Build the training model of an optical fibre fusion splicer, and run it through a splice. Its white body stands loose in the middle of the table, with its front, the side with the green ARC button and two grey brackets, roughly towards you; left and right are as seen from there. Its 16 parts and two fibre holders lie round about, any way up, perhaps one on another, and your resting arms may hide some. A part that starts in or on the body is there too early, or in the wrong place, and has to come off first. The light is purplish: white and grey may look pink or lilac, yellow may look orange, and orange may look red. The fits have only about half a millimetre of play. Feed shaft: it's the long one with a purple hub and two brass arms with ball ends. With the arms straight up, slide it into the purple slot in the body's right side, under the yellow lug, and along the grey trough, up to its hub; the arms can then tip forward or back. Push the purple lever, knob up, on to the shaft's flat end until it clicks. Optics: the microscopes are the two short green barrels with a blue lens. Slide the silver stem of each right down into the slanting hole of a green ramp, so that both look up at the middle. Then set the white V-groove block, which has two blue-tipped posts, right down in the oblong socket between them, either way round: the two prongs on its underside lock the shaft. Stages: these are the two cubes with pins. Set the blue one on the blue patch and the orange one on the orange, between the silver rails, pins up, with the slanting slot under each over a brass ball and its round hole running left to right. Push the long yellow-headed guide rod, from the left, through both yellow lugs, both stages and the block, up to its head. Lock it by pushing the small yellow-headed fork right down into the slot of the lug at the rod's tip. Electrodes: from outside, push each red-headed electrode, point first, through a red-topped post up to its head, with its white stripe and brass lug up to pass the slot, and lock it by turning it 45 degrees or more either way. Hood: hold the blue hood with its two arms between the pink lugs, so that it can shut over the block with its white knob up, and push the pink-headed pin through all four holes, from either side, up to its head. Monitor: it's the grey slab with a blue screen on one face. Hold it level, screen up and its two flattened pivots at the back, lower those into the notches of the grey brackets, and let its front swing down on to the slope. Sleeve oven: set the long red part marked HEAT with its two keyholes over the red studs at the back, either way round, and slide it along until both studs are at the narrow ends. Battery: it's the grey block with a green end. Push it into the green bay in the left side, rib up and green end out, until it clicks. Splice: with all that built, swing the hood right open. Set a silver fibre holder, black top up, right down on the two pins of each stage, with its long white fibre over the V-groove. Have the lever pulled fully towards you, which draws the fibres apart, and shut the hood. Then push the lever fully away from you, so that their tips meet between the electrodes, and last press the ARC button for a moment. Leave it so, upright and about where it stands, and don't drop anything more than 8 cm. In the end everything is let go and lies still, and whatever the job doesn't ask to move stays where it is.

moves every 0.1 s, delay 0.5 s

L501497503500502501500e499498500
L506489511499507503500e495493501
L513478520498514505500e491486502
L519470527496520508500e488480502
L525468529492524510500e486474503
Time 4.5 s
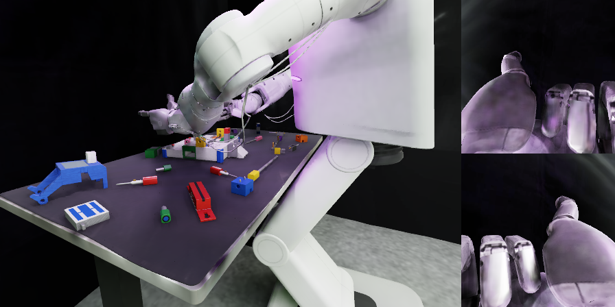C515 R469519522411498454540447425094e591473531 L436516468478480595417555492095e502485363

L532470526488527512500e485467502
L535476519484529514500e486463501
L534485509479529515500e487460500
L529495495474527516500e490458498
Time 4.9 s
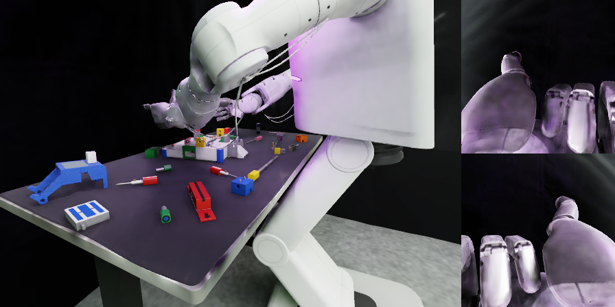C515 R469519522411498454540447425094e591473531 L441508476498483598413548507095e499480363

L519504481470524518500e493457495
L508509468467520519500e496457494
L497509456466516518500e500459492
L487508448467511518500e502463491
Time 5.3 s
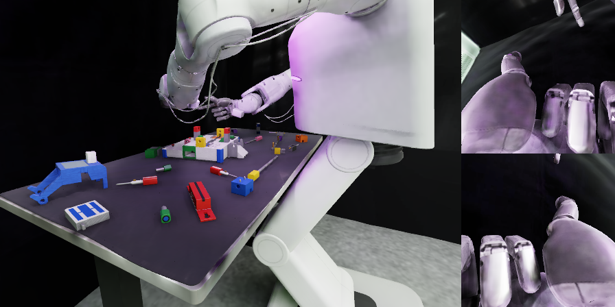C515 R469519522411498454540447425094e591473531 L457499484542511590414537535095e493465363

L479504444469507517500e504467490
L476500446472505515500e505472491
L478496452477503513500e505478492
L483495463483501509500e505484493
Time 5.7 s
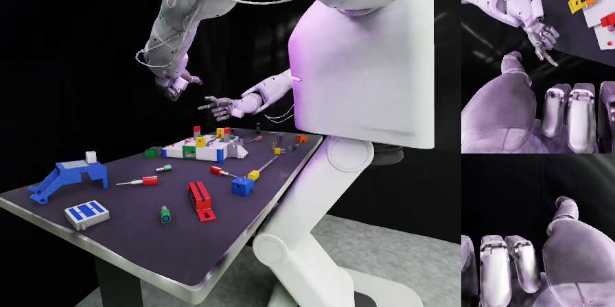C515 R469519522411498454540447425094e591473531 L462503470556562555418535545095e491448361

L489496478491500505500e503491496
L496498492497500502500e501496498
hold
hold
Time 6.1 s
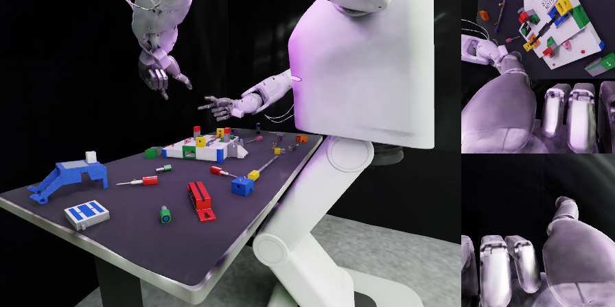C515 R469519522411498454540447425094e591473531 L452504447542589518414533537095e493436358

hold
hold
L499499499499501502500e501498499
L497498494498504507500e502494496
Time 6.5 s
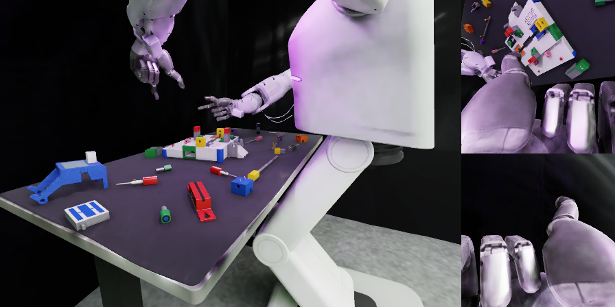C515 R469519522411498454540447425094e591473531 L450503441538592511412533535095e494432356

L494496488497508513500e505489492
L492493483495511516500e507485489
L492491480494514519500e510482487
L494490479494517520500e512481485
L497489478493519520500e513482483
L501490479493519518500e514484483
